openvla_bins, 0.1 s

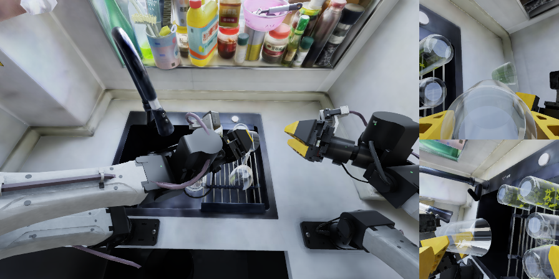R 224 -8 470, -79 -29 54, 44 34 83, 93. L 76 2 468, 68 -36 64, 56 -32 -77, 56. Camera 584, 0 -51 -86

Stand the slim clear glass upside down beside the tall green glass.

134 127 135 131 143 123 255 125 128 134 131 117 137 105
